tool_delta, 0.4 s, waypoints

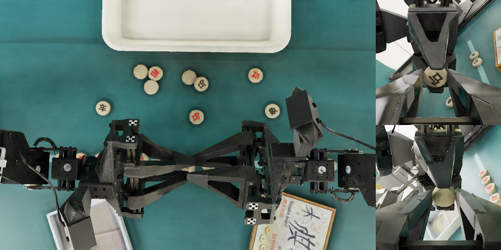R 9 726 -19, -100 1 2, 2 71 71, 21. L -9 724 -22, 100 -1 -2, -1 71 -70, 21. Camera 863, -1 100 5, 100 1 0

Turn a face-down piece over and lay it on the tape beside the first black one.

R501500501500501500514 L500500500500500500490
